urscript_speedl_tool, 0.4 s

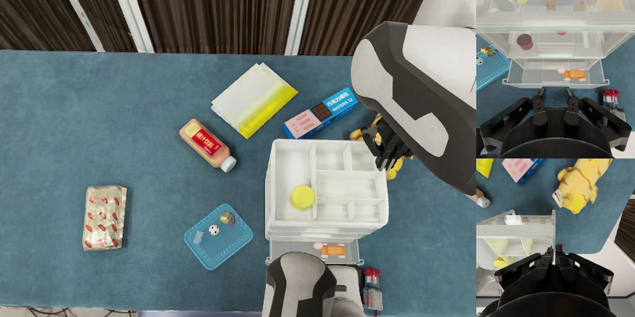R 269 611 237, -1 94 -35, 100 0 -3, 5. L 159 809 48, -1 89 46, 100 2 -2, 45. Camera 852, -1 93 37, 100 1 0

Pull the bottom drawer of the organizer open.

speedl(in_tool([-0.002, 0.000, 0.000, 0.00, -0.01, 0.00]), a=5) # right
rq_move(255) # right
speedl(in_tool([0.113, 0.014, -0.033, -0.01, -0.02, -0.01]), a=5) # left
rq_move(121) # left
